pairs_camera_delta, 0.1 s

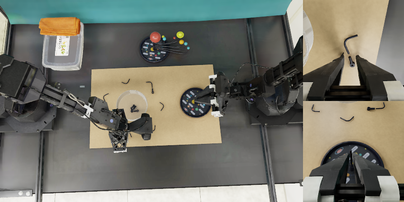R 175 -7 1058, -86 16 49, 0 -95 30, 1. L -116 129 1059, 1 29 96, 7 95 -29, 17. Camera 1066, -1 -29 -96

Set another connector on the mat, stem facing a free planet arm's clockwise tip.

R: rotation rx=+0.0 ry=+0.1 rz=+0.0 grip=-1 | L: position x=+0 y=-1 z=-4 rotation rx=+0.0 ry=-0.1 rz=-0.4 grip=+1
